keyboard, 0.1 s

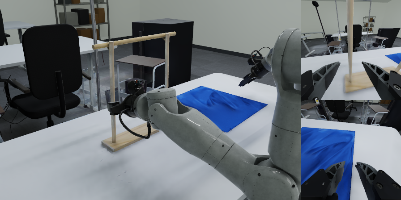R 480 477 1367, -53 73 43, 63 0 77, 34. L -105 377 867, -54 30 79, 83 5 55, 62. Camera 552, 0 38 92, 100 0 0

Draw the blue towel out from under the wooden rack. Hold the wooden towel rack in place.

R> a1 r5 i1 j1 L> d5 r1 s4 e1 z3
